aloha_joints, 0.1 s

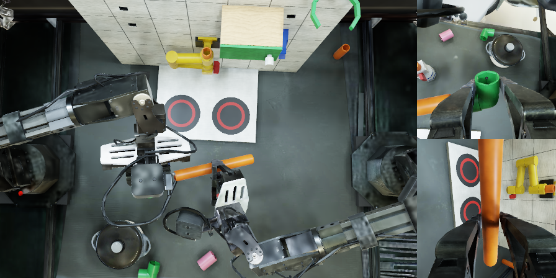R joints 20 12 0 -52 77 28, 2 -8 224, 69 35 -63, 69 -4 73, 21. L joints 17 5 -3 -42 104 90, -35 120 277, -69 7 -72, -11 97 20, 29. Camera -2 0 949, 9 1 -100, 1 -100 -1
[0.302, 0.083, -0.056, -0.727, 1.813, 1.578, 0.42, 0.354, 0.210, 0.007, -0.912, 1.347, 0.485, 0.31]

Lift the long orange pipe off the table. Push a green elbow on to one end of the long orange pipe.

[0.285, 0.106, -0.114, -0.721, 1.823, 1.567, 0.00, 0.353, 0.208, 0.000, -0.913, 1.345, 0.491, 0.00]
